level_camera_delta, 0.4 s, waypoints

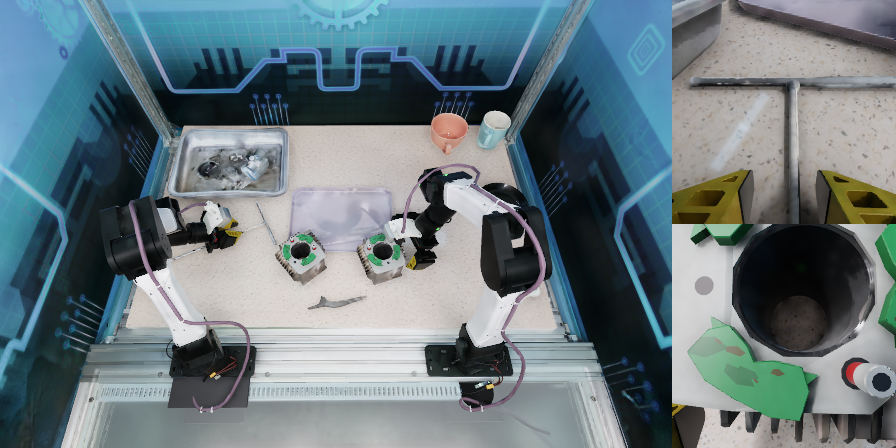R 167 888 439, -46 86 -21, -34 4 94, 93. L -295 938 529, 78 50 38, 42 2 -91, 34. Camera 960, -1 86 50, 100 1 0

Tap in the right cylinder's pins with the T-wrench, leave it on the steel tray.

R495504509504502501500 L501512497497500499499
